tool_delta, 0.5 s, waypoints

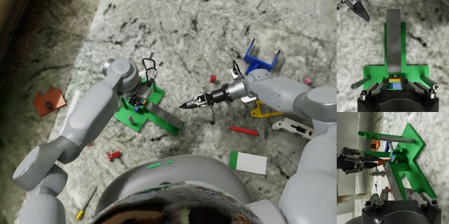R 61 1132 300, -88 43 -19, 41 90 12, 36. L -94 1139 323, 14 99 0, -53 8 -84, 23. Camera 1261, 0 97 24, 100 0 0

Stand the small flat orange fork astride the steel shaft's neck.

R495501503500499500500 L496500509491501500477
